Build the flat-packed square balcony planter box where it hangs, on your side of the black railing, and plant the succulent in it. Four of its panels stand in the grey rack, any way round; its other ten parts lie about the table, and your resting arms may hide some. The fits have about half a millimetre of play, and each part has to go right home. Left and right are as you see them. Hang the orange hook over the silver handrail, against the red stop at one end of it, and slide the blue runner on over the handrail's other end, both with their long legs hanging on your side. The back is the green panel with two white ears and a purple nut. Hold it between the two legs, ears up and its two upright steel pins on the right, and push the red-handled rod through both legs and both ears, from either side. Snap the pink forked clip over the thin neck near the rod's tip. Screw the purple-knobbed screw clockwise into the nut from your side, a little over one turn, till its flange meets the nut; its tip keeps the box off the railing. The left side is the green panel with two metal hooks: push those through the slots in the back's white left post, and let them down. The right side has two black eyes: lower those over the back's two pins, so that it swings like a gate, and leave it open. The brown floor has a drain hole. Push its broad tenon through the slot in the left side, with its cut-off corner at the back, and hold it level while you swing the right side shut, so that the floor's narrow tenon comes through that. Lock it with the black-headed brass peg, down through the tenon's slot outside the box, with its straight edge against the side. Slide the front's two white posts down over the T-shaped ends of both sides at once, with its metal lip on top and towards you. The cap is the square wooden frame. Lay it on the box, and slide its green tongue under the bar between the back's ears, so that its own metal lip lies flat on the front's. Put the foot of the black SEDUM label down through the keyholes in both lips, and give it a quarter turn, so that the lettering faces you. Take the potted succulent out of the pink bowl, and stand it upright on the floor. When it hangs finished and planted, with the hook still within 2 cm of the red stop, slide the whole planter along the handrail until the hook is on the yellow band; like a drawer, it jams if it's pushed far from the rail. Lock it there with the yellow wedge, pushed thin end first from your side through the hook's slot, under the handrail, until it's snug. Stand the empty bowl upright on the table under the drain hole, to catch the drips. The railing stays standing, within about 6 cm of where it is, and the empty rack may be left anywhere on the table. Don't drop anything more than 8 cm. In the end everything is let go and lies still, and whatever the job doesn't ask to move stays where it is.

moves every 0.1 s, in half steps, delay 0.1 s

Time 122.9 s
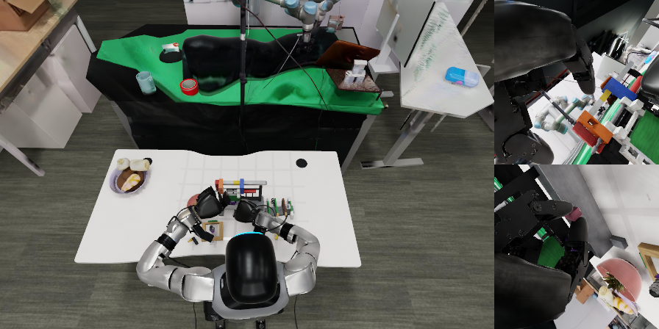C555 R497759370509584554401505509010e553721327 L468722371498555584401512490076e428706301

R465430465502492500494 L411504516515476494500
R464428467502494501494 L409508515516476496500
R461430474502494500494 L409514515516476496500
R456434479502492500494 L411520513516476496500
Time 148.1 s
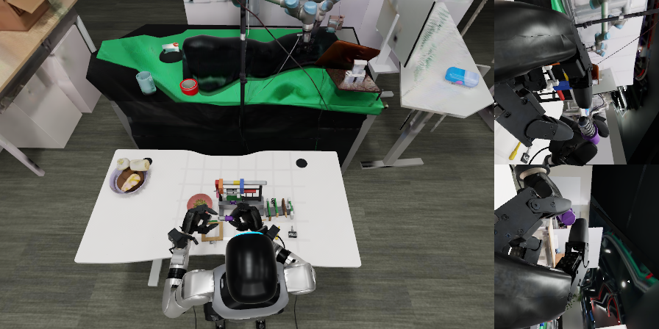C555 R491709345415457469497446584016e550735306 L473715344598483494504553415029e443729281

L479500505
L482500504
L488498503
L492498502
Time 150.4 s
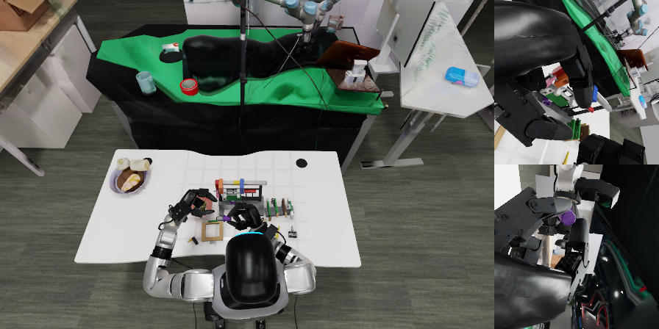C555 R489707343413470462490435575016e551734310 L470712357594532489478533408029e430715295

R480514492534498468490 L497504531482498539500
R480522494531498466490 L496506534482496539500
R481526498529500467490 L494506536482496539500
R481528498529500467490 L492508537482496539500
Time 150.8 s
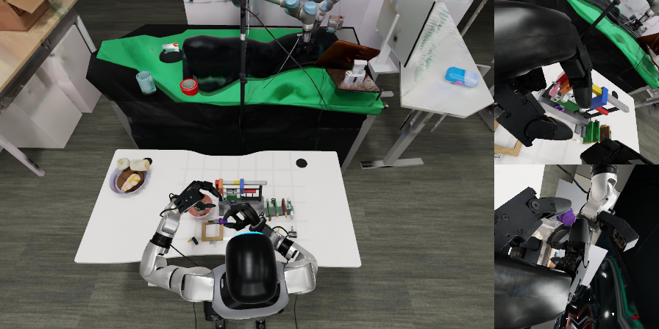C555 R485709342410495456475424560016e552731314 L471711362584552484470520407029e429707304

R482530500529498465490 L490506537484494539500
R484534504528498463490 L490506537482494539500
R487536505527500465490 L490504537485494540500
R488540509527500465490 L490504537485494540500
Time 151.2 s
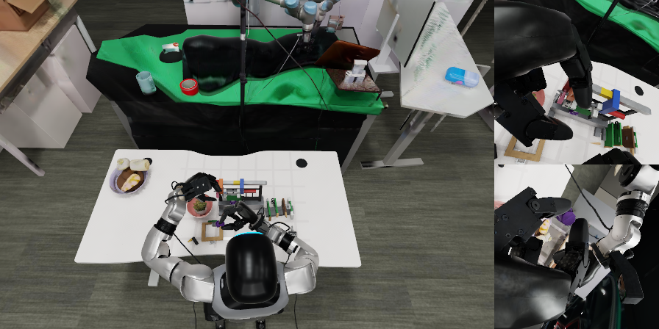C555 R482713341413521455457422546016e553728318 L472711368570568478466504406029e431699313

R489542513526502463490 L490504537485494540500
R491544516524502462490 L491504539484494539500
R494546520524504462490 L489502540485494540500
R495544522524502462490 L488500538487494540500
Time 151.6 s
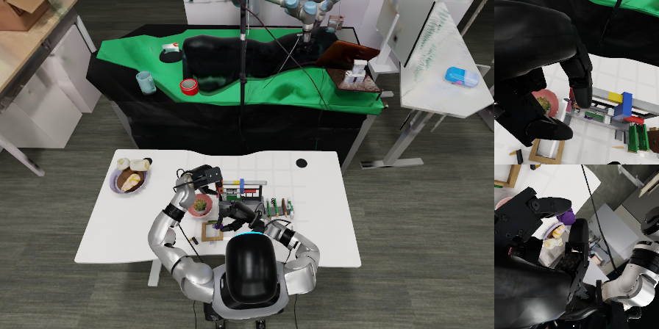C555 R479719341421546459440427533016e554726322 L472710373552580470466487407029e437692322

R497546523524504462490 L488500538487496540500
R500548527522504460490 L488500527492496527500
R502548528522504462490 L486498518497494515500
R503544532522504462490 L488494509503494505500
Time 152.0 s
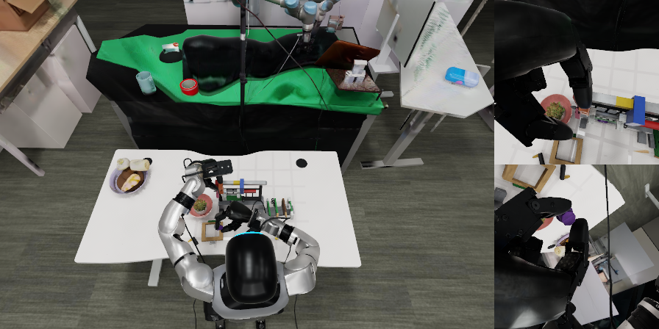C555 R478727342435568466424439522016e553723325 L472711378536586463469473409029e444687328

R506546534522506462490 L496490507
R508544535524506462490 L497488507
R508542535524506462490 L496488507
R509540537524504462490 L497490507
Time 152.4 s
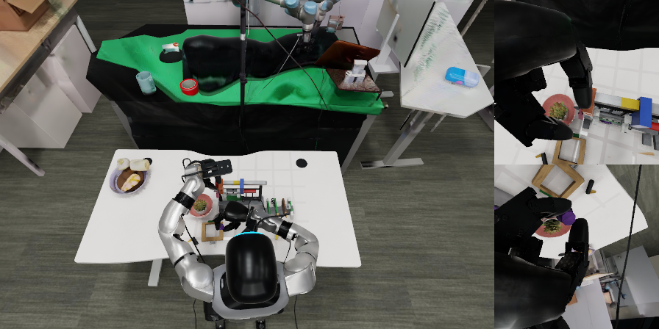C555 R478736346457587478410459513016e552720328 L471711378534586463471473408029e444686328

R511540537522504462490 L499492504
R511536537524504462490 L499496504
R511534537524504464490
R509532539526504463490
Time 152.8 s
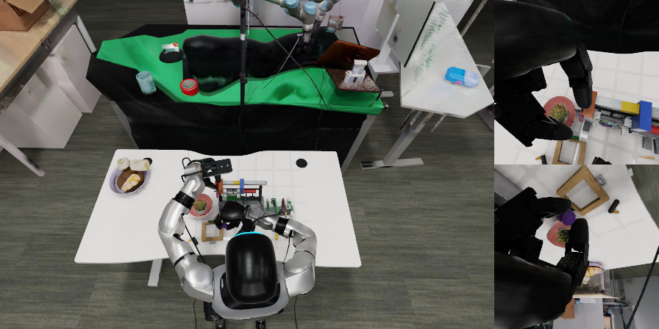C555 R479742349476596488403477508016e550717331 L471710379535587465472474408029e444686328

R509530539527502465490
R509528539527502465490
R509526537527500465490
R506524536527498467490
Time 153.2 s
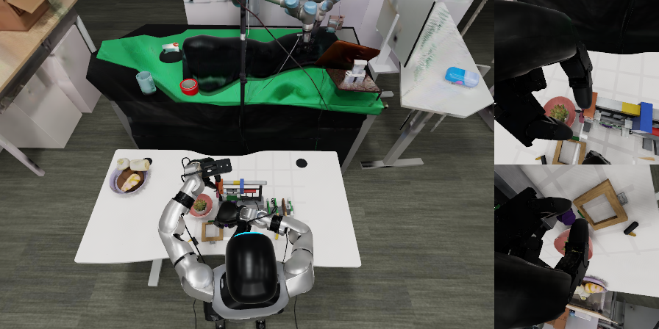C555 R479749352498600503400498503016e545715334 L471710379535587465472474408029e445686328

R506522536529498467490
R506520534529496467490
R506518534529494467490
R506518534528492469490
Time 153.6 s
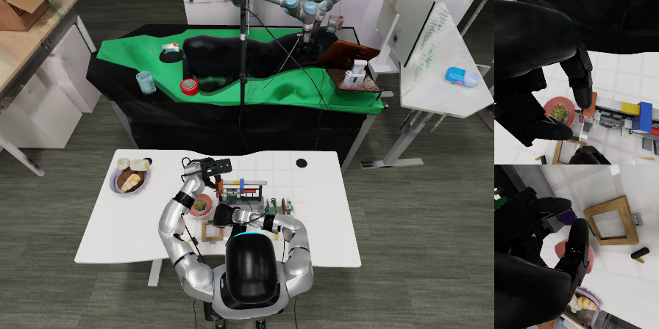C555 R479754355518596519402519498016e540713336 L471710379535587465472474408029e445686328

R505516532528492469490
R507516529530490468490
R506512527530490468490
R509512529529490467490
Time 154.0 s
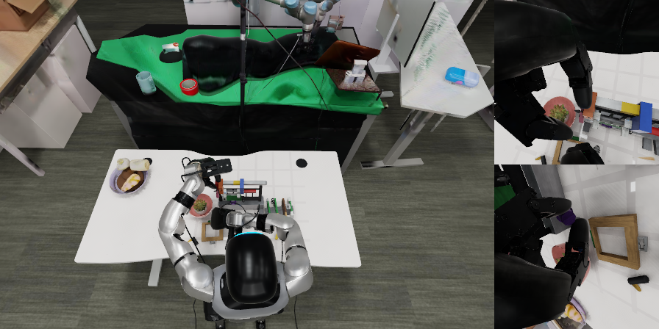C555 R480759357534587535408539494016e534711336 L471710379535587465472474408029e445686328

R509510529527490467490
R511508530530490468490
R512506532530490468490
R512502532530490468490
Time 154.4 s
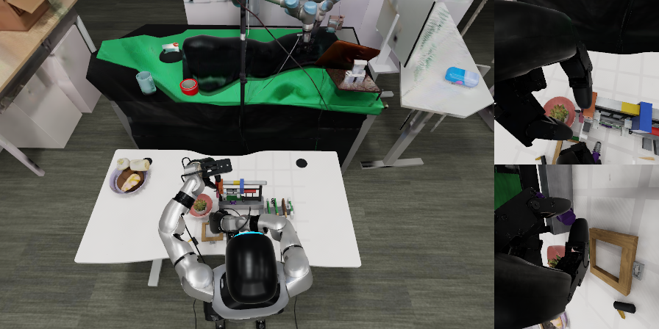C555 R480762358546573551418557492016e528710336 L471710379535587465472474408029e445686328

R514500534530490468490
R516496535530490468490
R514494534529492473490
R511492530524496478490
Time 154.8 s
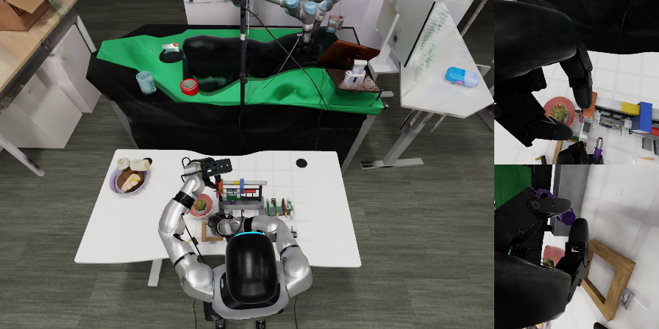C555 R482764361552554566431572494016e523709334 L471710379535587465472474408029e445686328

R511490530520498481490
R512486532523498482490
R514486532522496480490
R510488526518498488490
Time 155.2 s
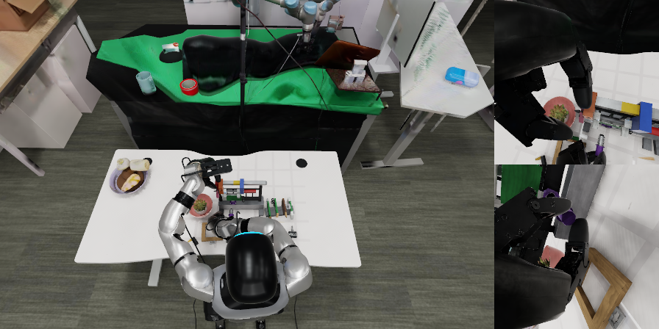C555 R483764363554541573441581498016e520709333 L471710379535587465472474408029e445686328

R507488521513500493490
R502490518508502498490
R504490518506504501490
R504490518506504501490
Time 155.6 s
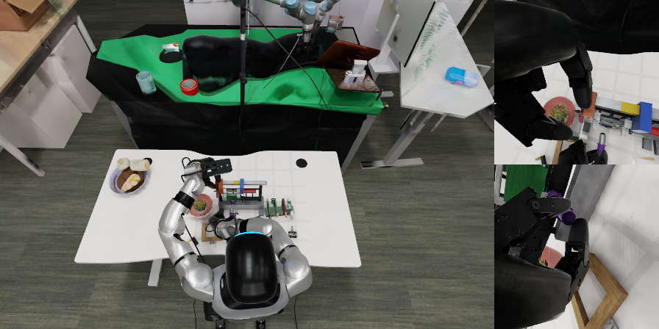C555 R484764364554536576445583501016e519709333 L471710379535587465472474408029e445686328

R499490515506504501490
R501492512504504501490
R502494508
hold
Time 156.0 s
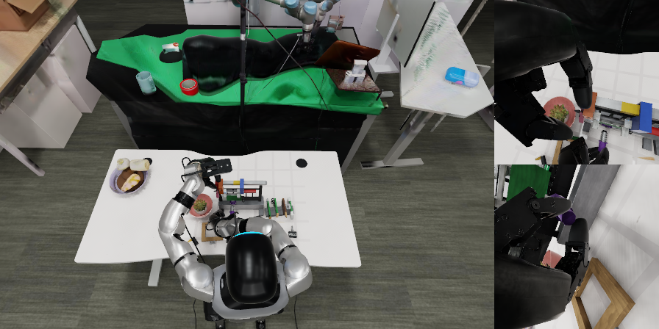C555 R484763366556534576445583503016e518709333 L471710379535587465472474408029e445686328

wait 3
R499500506502500501490
R498500511
R499500513503500503490
R501502514
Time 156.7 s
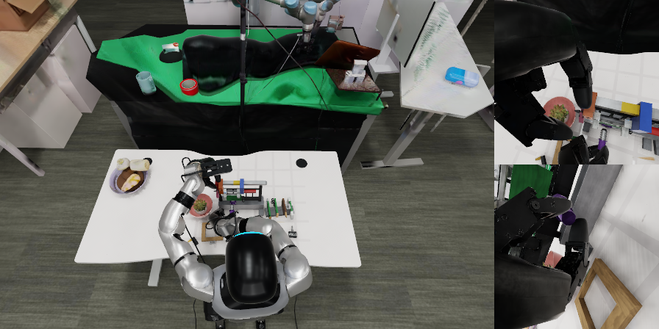C555 R484763367555534576444582504016e518709333 L471710379535587465472474408029e445686328

R500502510501498506490
R503502512
R499504504501498506490
R501504504500500508490
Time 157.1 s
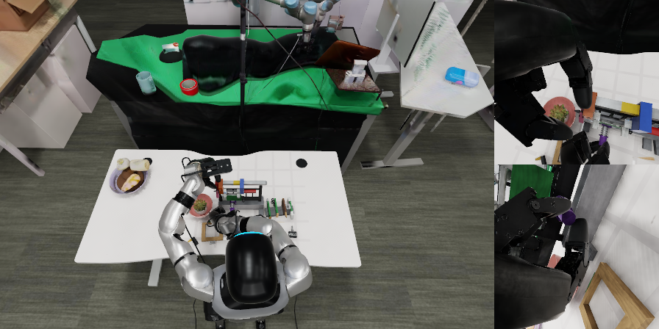C555 R484762369554534577441581506016e519709333 L471710379535587465472474408029e445686328

R498504500500498510490
R500502502500498510490
R498502500500498510490
R498502500498498511490
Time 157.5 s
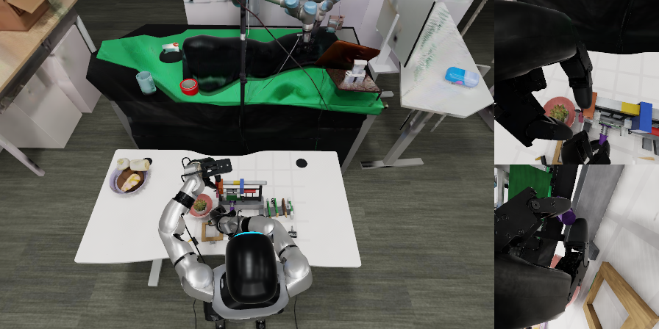C555 R484763370552537577437577506016e520709334 L471710379535587465472474408029e445686328

R498502500498500511490
R498502500498500511490
R499500502500498510490
R499500502500498510490
